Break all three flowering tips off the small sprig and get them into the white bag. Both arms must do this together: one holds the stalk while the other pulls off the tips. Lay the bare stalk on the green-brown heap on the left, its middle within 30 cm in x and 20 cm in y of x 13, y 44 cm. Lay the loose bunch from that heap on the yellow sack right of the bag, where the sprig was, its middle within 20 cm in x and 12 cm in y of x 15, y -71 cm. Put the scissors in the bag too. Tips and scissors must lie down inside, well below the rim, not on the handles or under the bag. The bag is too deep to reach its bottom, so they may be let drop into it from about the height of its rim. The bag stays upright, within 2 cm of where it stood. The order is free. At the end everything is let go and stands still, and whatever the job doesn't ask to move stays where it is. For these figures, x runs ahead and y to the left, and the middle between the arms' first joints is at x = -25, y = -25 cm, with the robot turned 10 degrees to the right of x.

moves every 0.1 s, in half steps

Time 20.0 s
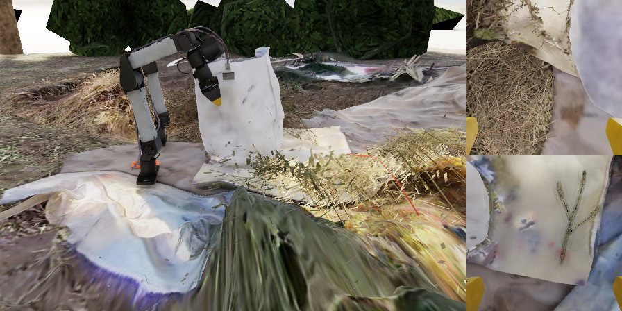C517 R489586675547588502506499400094 L484586824539592505507503400094

L474506485502506502500
L448512471505512505500
L428512457507518505500
L445498466508516499500
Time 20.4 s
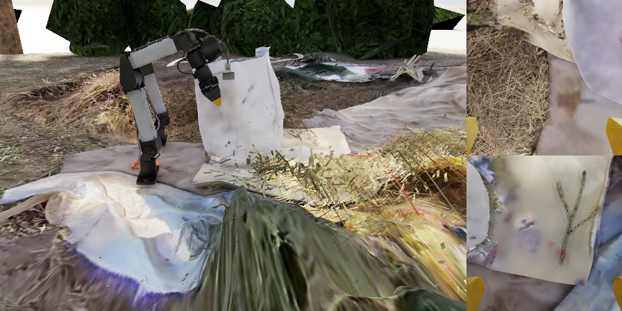C517 R489586675547588502506499400094 L477589819535593504502503400094

L447502469508516499495
L441514464508520503495
L429520455509524508500
L448508471508518501500
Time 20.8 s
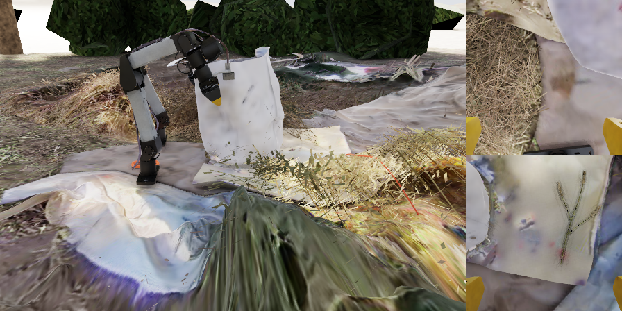C517 R489586675547588502506499400094 L467592812533594502492505400090

L452510470508518501500
L447520465507522505500
L437528455507528507500
L437530453507530505494
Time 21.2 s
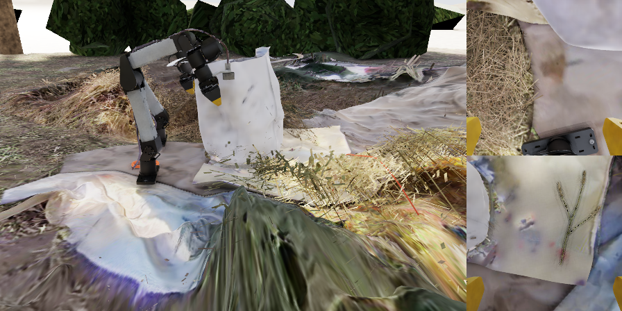C517 R489586675547588502506499400094 L459596805529596501476508403088

L441532453507532507494
L451528463505524507500
L456532462505524507500
L453536457505528507500
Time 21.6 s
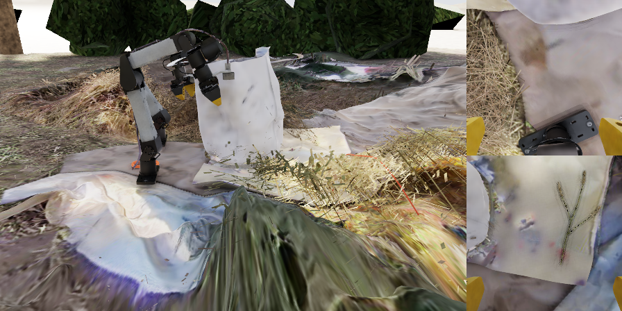C517 R489586675547588502506499400094 L450602796524597498456509410084

L461528469503520507500
L463528469503520507494
L460534461505526507494
L469528468503522507500
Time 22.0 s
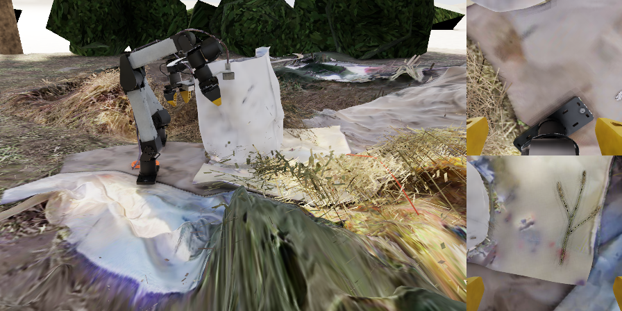C517 R489586675547588502506499400094 L443608789517598496440508420079

L472528465503520505500
L472532453503524505500
L476528459501520504500
L477526457501518504494
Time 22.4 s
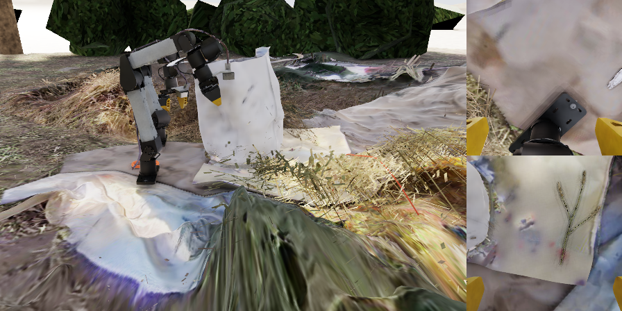C517 R489586675547588502506499400094 L438613782513599495428506431077

L472530449503522507494
L472530449505522507500
L468532448505522507500
L465532441505524505500
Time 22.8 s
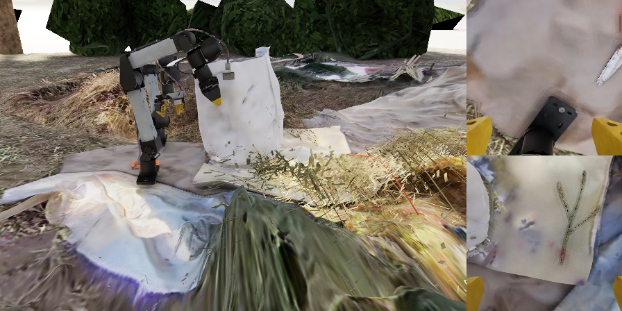C517 R489586675547588502506499400094 L433618772509600497417506444073

L463530441505524507500
L459530440505522507494
L456530438503522507494
L452532435505524507500
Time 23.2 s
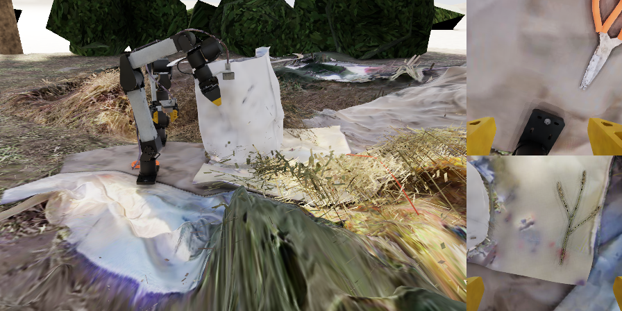C517 R489586675547588502506499400094 L427624761506600500409506458067

L465522457503516505500
L462520459503516505500
L458520448501520504500
L450528437503524505500
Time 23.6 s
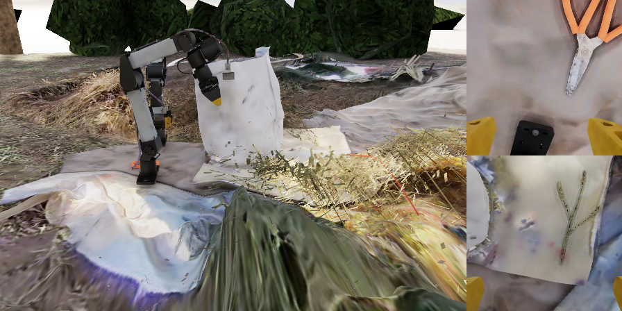C517 R489586675547588502506499400094 L421630754504600505405505470067

L464516451499516504500
L462514447497518504493
L460514438496522501493
L454522435500526502500
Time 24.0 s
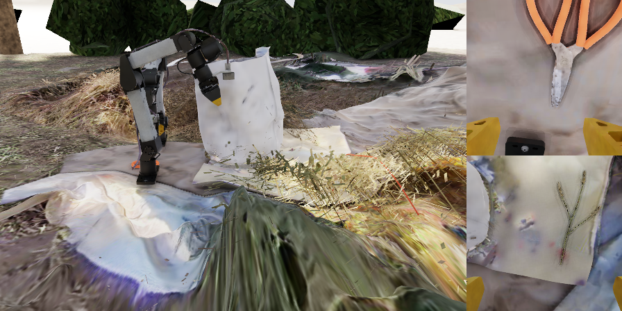C517 R489586675547588502506499400094 L414636748504600509402505481061

L466512450498520502500
L478512462493514503500
L487514469491510503500
L490520478493508503500
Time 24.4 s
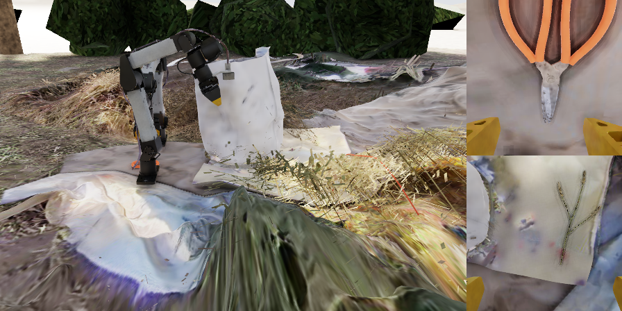C517 R489586675547588502506499400094 L412640743504600507401505487061

L490526490500506502500
L490528498502506500500
L490524498502506500500
L492520499502506502500
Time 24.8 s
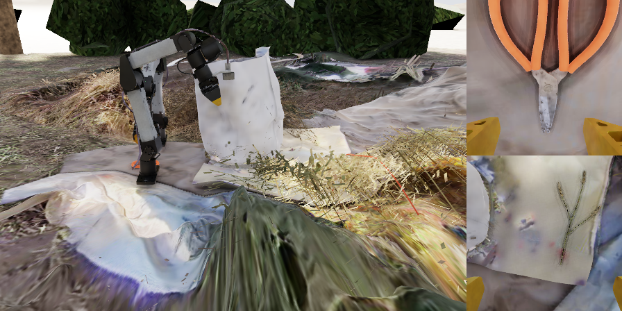C517 R489586675547588502506499400094 L411644742504600507401505489061

L492520497
L492520497
L492518497
L494512499
